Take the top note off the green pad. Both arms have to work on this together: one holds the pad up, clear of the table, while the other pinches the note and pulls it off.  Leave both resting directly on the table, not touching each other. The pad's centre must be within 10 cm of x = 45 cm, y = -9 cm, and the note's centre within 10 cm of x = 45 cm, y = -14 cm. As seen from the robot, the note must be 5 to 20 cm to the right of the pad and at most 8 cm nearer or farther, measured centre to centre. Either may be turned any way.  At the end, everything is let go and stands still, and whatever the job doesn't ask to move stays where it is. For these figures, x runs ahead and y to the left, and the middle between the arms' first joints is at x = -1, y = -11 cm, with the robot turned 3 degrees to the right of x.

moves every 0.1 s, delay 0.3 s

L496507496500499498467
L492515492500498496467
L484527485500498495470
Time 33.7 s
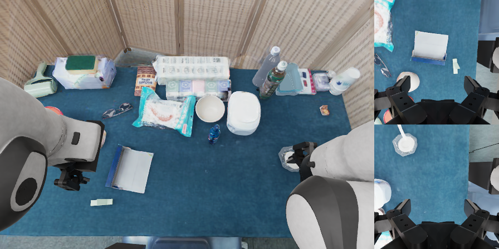C569 R565641266500600499491499400085e556556149 L441639280502600500494500400085e431555161

L481533481501499495478
L478540478501499495487
L476545477501498495495
L475548477500498496500
L476548479501498496500
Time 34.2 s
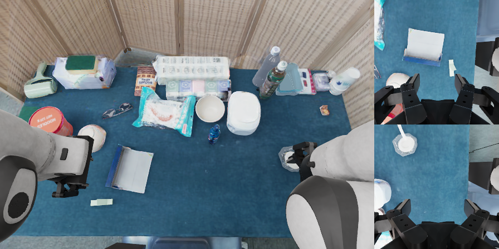C569 R565641266500600499491499400085e556556149 L435650273509600500496500400054e431557158

L478548481501499496500
L479551482501499496500
L482549488497499495500
L490528496499499497500
L498508500503499500500e392554454
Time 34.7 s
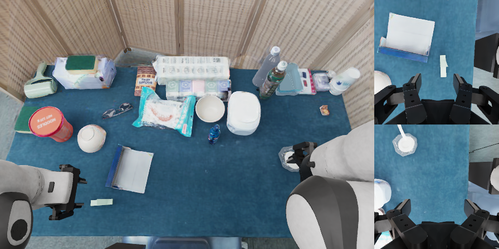C569 R565641266500600499491499400085e556556149 L423674262517599500500500400052e430558157

L498513495504498499500e379570437
L496531489503497496500e384561456
L497551487501497494500e406540495
L500552492501497494500e430524517
L502544495501497493500e448515523
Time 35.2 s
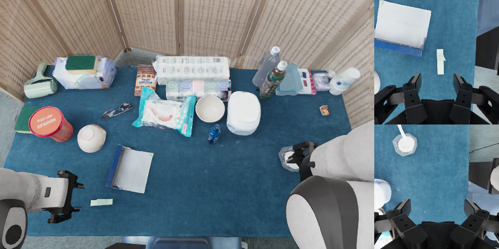C569 R565641266500600499491499400085e556556149 L418683260520598500501500400052e416558162

L500528497500498495500e470508517
L497510500
L497498502
hold
hold
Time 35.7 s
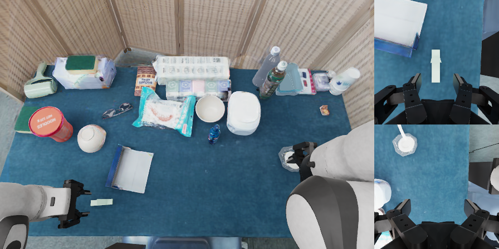C569 R565641266500600499491499400085e556556149 L418698257529596502504501400052e393567163

hold
hold
hold
L501513500500500500482
L502523501500500500482
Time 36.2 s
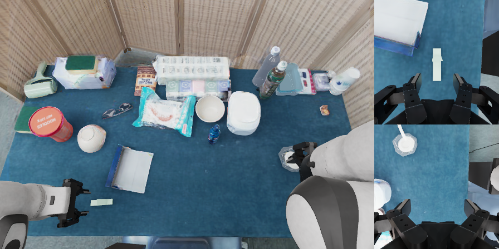C569 R565641266500600499491499400085e556556149 L418698257528596502505500400052e393566165

L502523502500501501485
L501517503500500501493
L498515502e488502522
L498516499e487504520
L500513501
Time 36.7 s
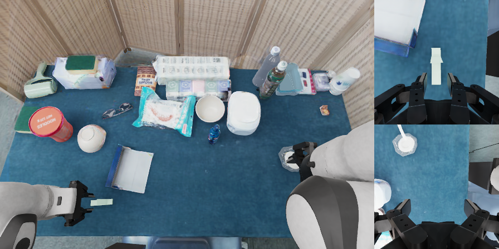C569 R565641266500600499491499400085e556556149 L419705258527596501504500400034e391563177

L500509502
L499508501
L499507501
L499508500e489507506
L499507500e489507504
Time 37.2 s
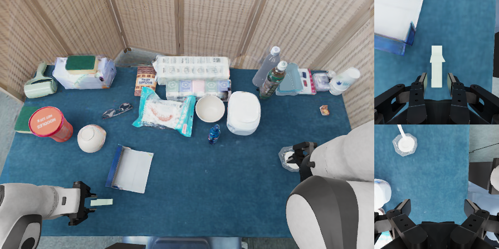C569 R565641266500600499491499400085e556556149 L419711258528596501505500400034e387564186

L500505501
L500503501
L500502501500500500466
L500502501500500500466
L499502500500500500469
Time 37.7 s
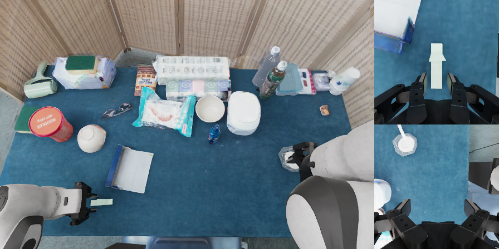C569 R565641266500600499491499400085e556556149 L419713257528596501505500400034e384565188

L500501500500500500477e495504496
L500499500500500500482e495505497
L501499501500500500482
L499499500500500501482
hold
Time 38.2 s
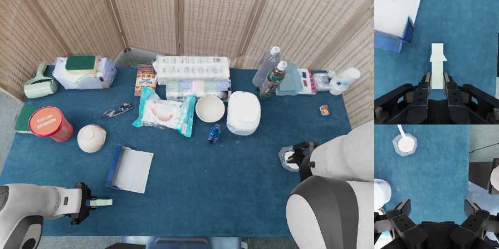C569 R565641266500600499491499400085e556556149 L419713257528596501505500400018e384565188

Le497502503
Le496502503
hold
hold
hold
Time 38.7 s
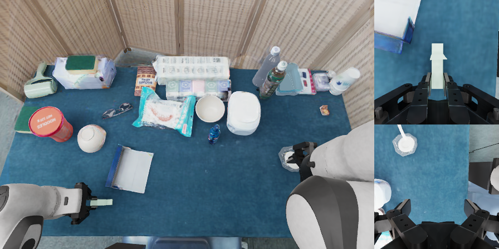C569 R565641266500600499491499400085e556556149 L419713257527596501505500400018e383566187

R491504500502503506460 L500496500
R482507501504506512460 L500492500
R469514500505506516460 L500483499
R461518500505506515460 L500477499e510504458
R451522501506506515467 L507472501497497499490e510506457
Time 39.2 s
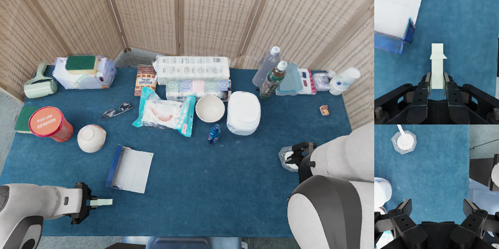C569 R563642267494600500487500401077e556556149 L419712258527596502505500400018e384566185

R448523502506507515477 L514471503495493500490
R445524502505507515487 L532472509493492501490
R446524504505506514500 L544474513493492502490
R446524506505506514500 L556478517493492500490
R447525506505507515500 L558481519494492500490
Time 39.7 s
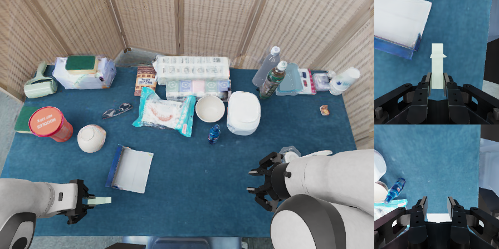C569 R541651267468594512475504403031e562557146 L422700258527596500512496401018e388567171

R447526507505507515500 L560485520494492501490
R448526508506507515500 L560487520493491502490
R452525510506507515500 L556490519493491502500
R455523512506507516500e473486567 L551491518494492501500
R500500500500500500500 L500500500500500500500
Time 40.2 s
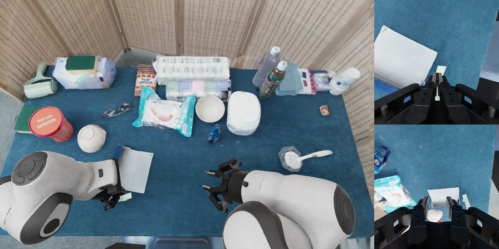C569 R514663270447581525463504407030e572553160 L451690266527596493527486405002e387564185

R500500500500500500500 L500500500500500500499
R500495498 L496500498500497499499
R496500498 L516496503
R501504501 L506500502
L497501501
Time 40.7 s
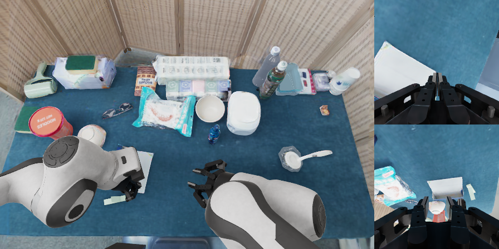C569 R505667272440575530459503409030e573549174 L463688270526596490534481408001e391559198

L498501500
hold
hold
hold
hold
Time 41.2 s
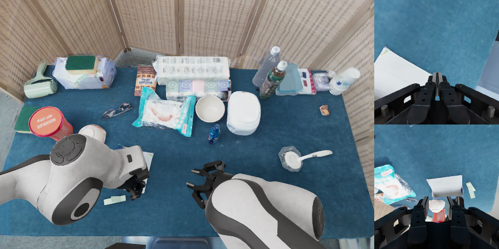C569 R505667272440574530458503409030e574549175 L465687270525596490534481408001e392559200

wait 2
L487499498501502499540
L476497496502504499540
L456497491503504498540
L447496486503504498536
L442502483503504498528
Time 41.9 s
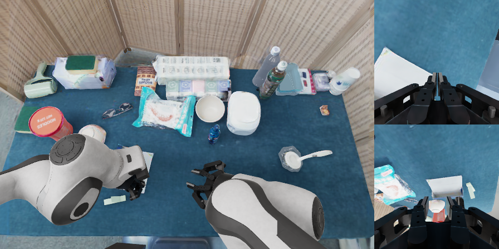C569 R505667272440574530459503409030e574549175 L461687270526596490532482407012e391561195

L443506482503505498520
L457516482503505499512
L470521482503504499500
L489521487504504499500
L496518492504504499500
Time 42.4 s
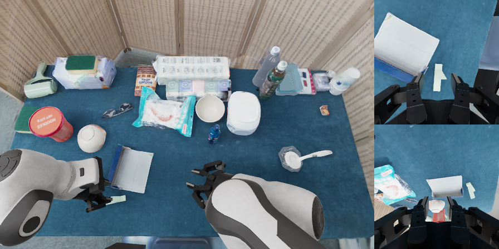C569 R505667272440574530459503409030e574549175 L436689264528596493525485404046e385568174

L500509497502503500500
L500503498
L500499501e497504498
hold
hold
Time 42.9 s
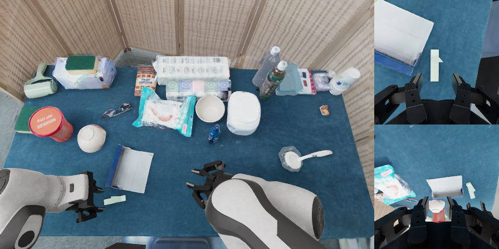C569 R505667272440574530459503409030e574549175 L430697259530595495519489402048e387568170

hold
hold
hold
L500514499503500500484
L500525498505500501484
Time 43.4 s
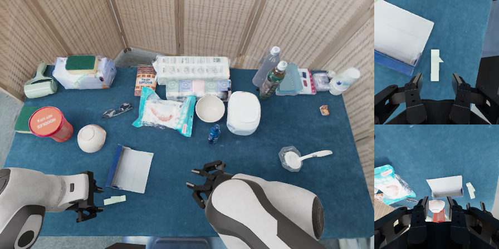C569 R505667272440574530459503409030e574549175 L430696259529595495519489402048e386568171

L501525497505500501486
L502518499504501501495
L500515502504500501500
L499516500503500501500
L499513500503501501500e498497528
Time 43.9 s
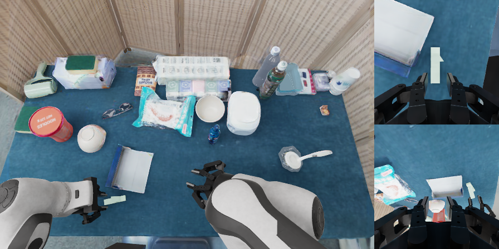C569 R505667272440574530459503409030e574549175 L431704258528596500518495402032e387565180

L499510501e494502518
L498508500
L499507500
L501507501
L500507501
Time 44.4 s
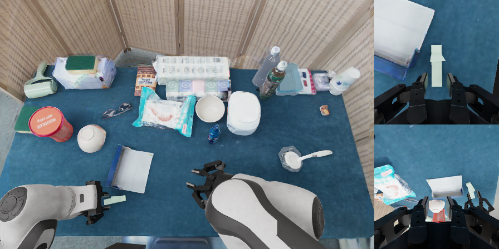C569 R505667272440574530459503409030e574549175 L430710258528596504517499402032e386563192

L499505501e492506503
L499503501e492507497
L499501500501499500468
L499501500501499500468
L499500499500500501470
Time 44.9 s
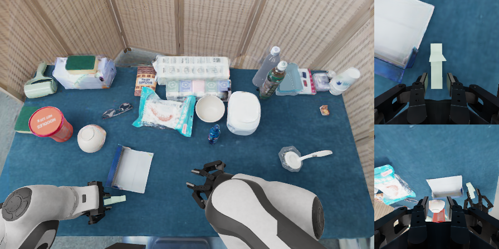C569 R505667272440574530459503409030e574549175 L431713258528596504517499401032e384565197

L500500500500500500479
L500500500500500500482
L500495500500500500482
L500495500500500500482
L500496499e504497494
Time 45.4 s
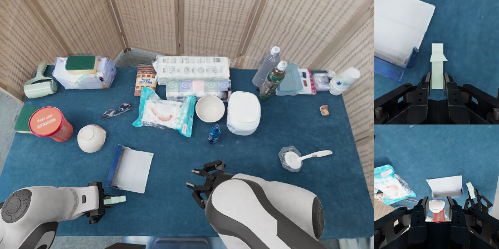C569 R505667272440574530459503409030e574549175 L431713258528596505518500402018e383566195

hold
hold
hold
hold
L499496500499500500490
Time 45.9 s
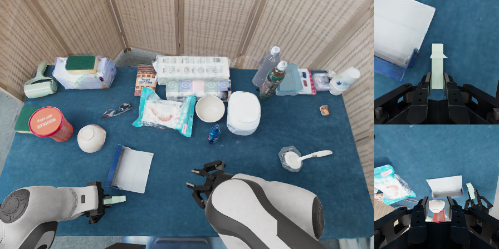C569 R505667272440574530459503409030e574549175 L431712258528596505518500402018e383565193

L500492500497500500490
L500483499495500499490
L501477499494500498490e497511451
L505472502495498499490e496514452
L511472504495496500490
L527473510495495501490
L537475514494494501490
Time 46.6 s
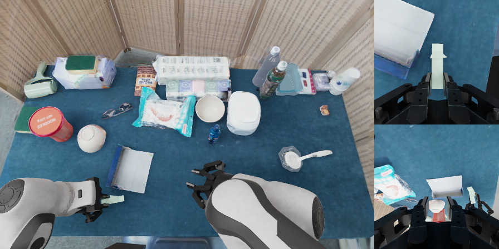C569 R505667272440574530459503409030e574549175 L431705258529596499519493402018e384566183

L546479519495494501490
L548482521495495501490
R496503503501502504500 L550486522495494501490
R493506506502505509500 L551488522495494501490
R487512511503505511500 L548491521495494501490
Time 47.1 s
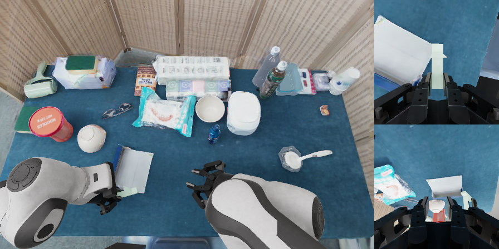C569 R505667272440574530459503409030e572549177 L450692265528596493529484406018e383567186

R484515514504505511500 L544493519495494501490
R482513514504505511500 L534496516495494501490
R485511512504506510500 L529497514495494501490
R491506508503506510500 L520498510495494501490
R493503506503506511500 L515498507495494501490
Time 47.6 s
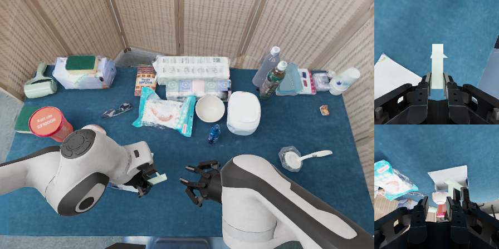C569 R498673277431562538451499413030e566548186 L473688273527595487539477411018e390562209

R497501502503503507500 L506499503497497500490
L501500502
hold
R500498501
hold
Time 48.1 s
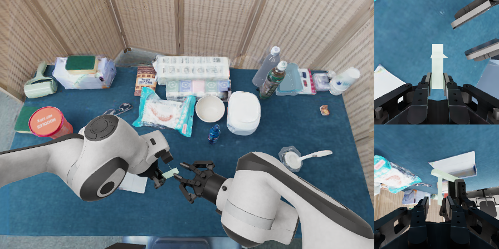C569 R495675279427551545445495417030e561548193 L480687276527595484546472415018e396560218

hold
R493505503
R487510506
R484513508
R487511507
R492506506
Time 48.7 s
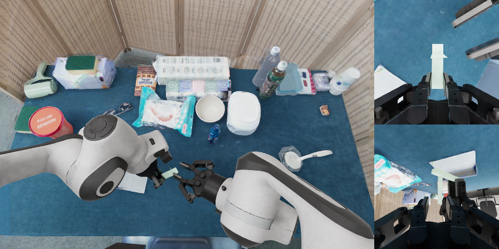C569 R494675280427551546445496417030e560548193 L480687276527595483546472415018e396560218

R493505505
R493506504
R493506504
R496504503
R496503504
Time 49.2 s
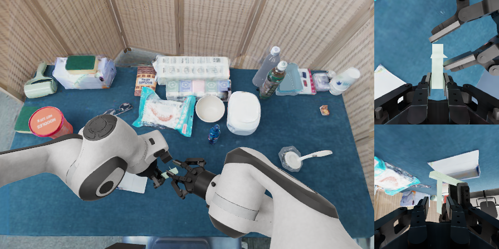C569 R489679283427551546445496417030e553549200 L480687276527595483546472415018e396560218

R495504504
R496504503500500500470
R498503502500500500470
R500500501500501501473
R500500501500501501483
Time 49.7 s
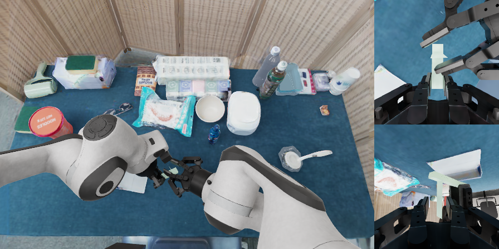C569 R487681284427551546445496417028e550550202 L480687276527595483546472415018e396560218

R500500500500500500493
hold
hold
hold
R501499502
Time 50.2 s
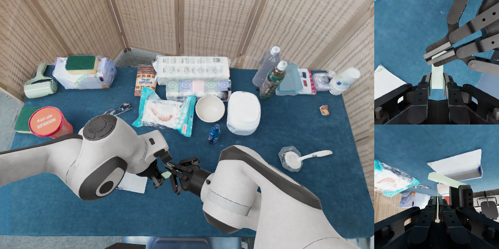C569 R486681284427551546445495417003e549550203 L480687276527595483546472415018e396560218

R502497503
R506493506
R509490508
R516488512
R521488515
R525493516
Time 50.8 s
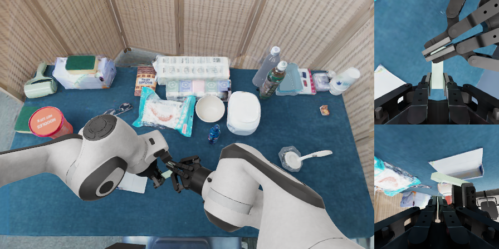C569 R488680286427551546444495417002e551550203 L480687276527595483546472415018e395560218

R525496515
R518500510
R512501507
R504501503
hold
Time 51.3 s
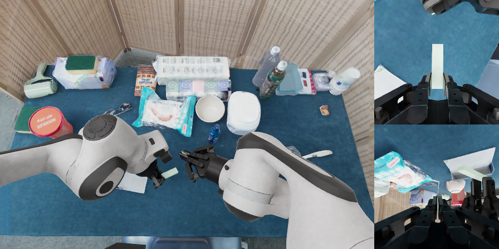C569 R499676293427551546444496417002e555549201 L480687276527595483546472415018e395560218

hold
hold
R500505500496500494498 L500502503502501500490
R502509499493500487498 L500504506505502500490
R503514500491500483498 L501508510506502500490
R503516500490500485498 L501511512506502500490
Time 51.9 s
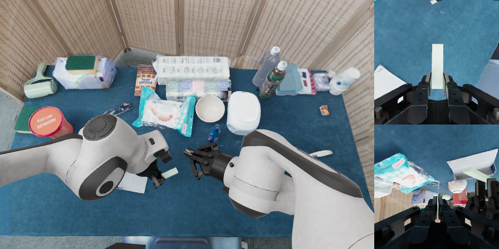C569 R502677294428553545444495417002e554549202 L480687277527595484545473415018e396560218

R509523500490500485498 L501513516506503500490
R509524501491500485498 L500514518506503500490
R507523500491500484498 L499515518506502499490
R506524499490500484498 L500515517506502499490
R507524500490500484498 L499516516506503500490
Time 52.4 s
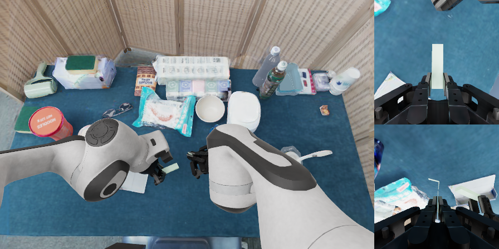C569 R505686294447578534443497418002e549551206 L480692283527596493541481411018e401559223

R507524500491500485498 L500516516506503500490
R507524500491500485498 L501517516506502500490
R506524500491500484498 L500518513506502500490
R506521501490501484498 L499518511506502500490
R505519500491501484498 L500515509507502500490
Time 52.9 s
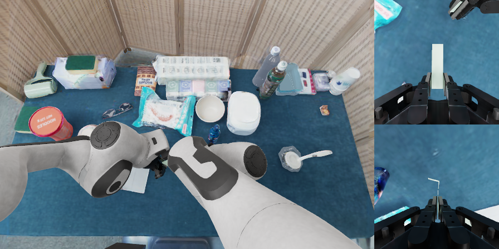C569 R509698293468593520443498418002e540554212 L480699290529596500537489408018e407560231

R502509501494500491498 L499509505504501500490
R501507501494500491498 L499506503504501500490
R503508500492500488498 L499506503505502500490
R502510501495500489498 L500509503505502500490
R498509502499500496498 L501508501
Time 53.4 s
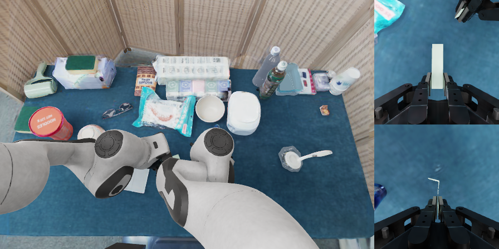C569 R510707292490599506442499418002e530559216 L480707293530595507534496406018e414563239

R502508500 L499506503
R504506501 L498505503
R499506501 L501506502
R497507500 L502506502
R499506501 L501504503
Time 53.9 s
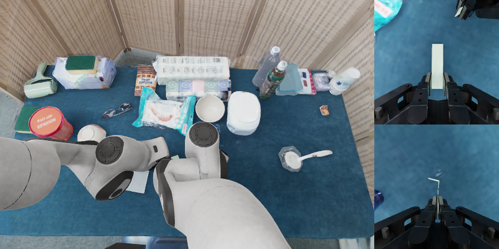C569 R512711292501600500442500418002e524562217 L480711293530595510532500405018e419564243

R501505502 L500503503
R500502501 L500501502
L501500502
L501500502
L501500502
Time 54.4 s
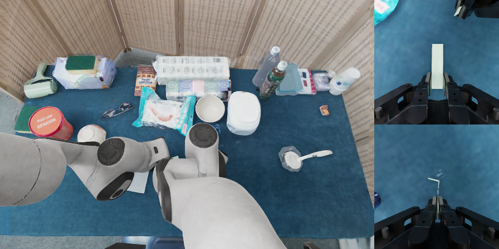C569 R511713292501600500443500418002e523564219 L480713293530595511532500405018e421565245

L501500502
hold
hold
hold
R500500500500500500522 L500499501500500500516
R500500500500500500522 L500499500500500500516
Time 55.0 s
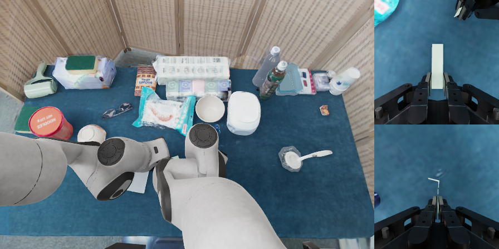C569 R511713292500600500443500418002e523564219 L480713293530595511532501405018e421565245

R500499500500500500519 L500499500500500500516
R500499500500500500510 L500499499499500500510
R500489500 L499489499499500500511
R501480499 L498479500500500500510
R505462495 L492463500501500500508
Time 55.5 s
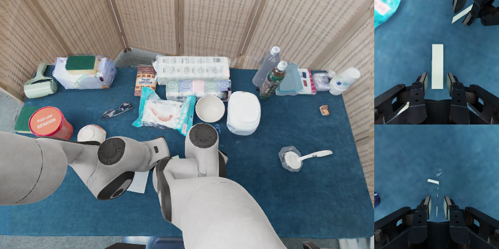C569 R511713292500600500443500418023e524563218 L480713294530595511532501405033e420564244

R510452491 L488454497
R517451487 L480451497e458486440
R521457484 L471450498e453492435
R521472485 L472459498e458498444
R516482488 L474466498e464502453
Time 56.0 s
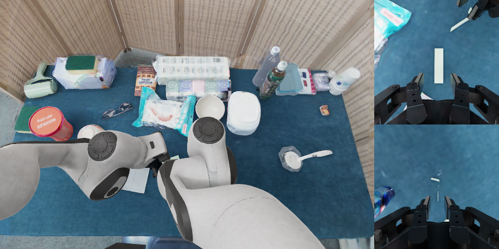C569 R513698291500600501443500418024e534556211 L478700294530595511533501406044e410560232

R507493494 L483482497e481502472
R502499497 L497497496
L506504496
L502501500
L498501500
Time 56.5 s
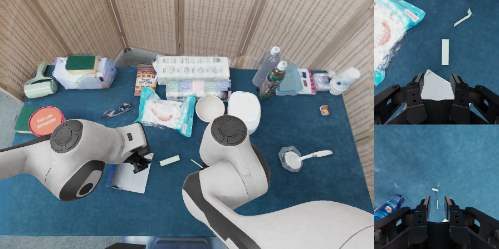C569 R520687286500600500443500418024e555549203 L468686295531595511533501406044e395560213

L499501499
L501501498
hold
hold
hold
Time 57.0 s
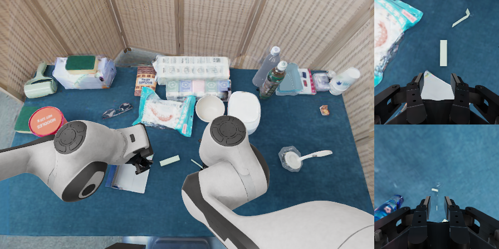C569 R520687286500600500443500418024e555549203 L469686294530595511533501405044e396559214

hold
hold
hold
hold
hold
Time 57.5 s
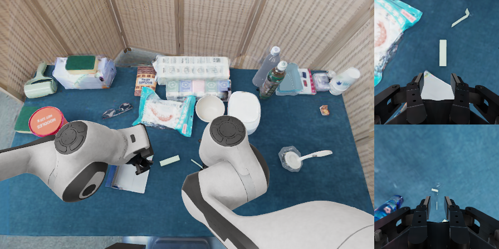C569 R520687286500600500443500418024e555549203 L469687294530595511533501405044e396559214

hold
hold
hold
hold
hold
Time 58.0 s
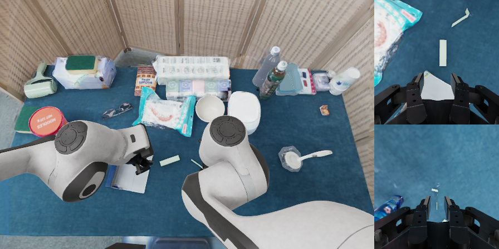C569 R520687286500600500443500418024e555549203 L469687294530595511533501405044e396559214

hold
hold
hold
hold
hold
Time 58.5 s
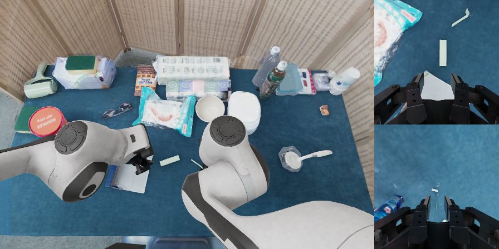C569 R520687286500600500443500418024e555549203 L469687294530595511533501405044e396559214

done
